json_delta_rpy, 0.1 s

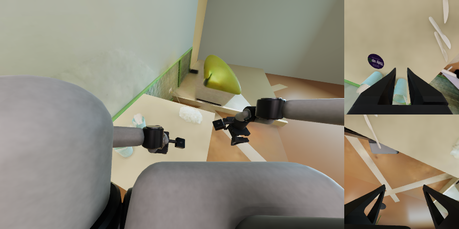R 344 -237 230, -2 1 -100, 100 1 -2, 90. L 309 106 172, 17 -3 -99, -98 9 -17, 26. Base. Camera 62 61 682, 69 -1 -72, 0 -100 1

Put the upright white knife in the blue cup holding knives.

{"left": {"position": {"x": -19.2, "y": -19.7, "z": -11.0}, "rotation": {"roll": -5.0, "pitch": 1.3, "yaw": 2.4}}}
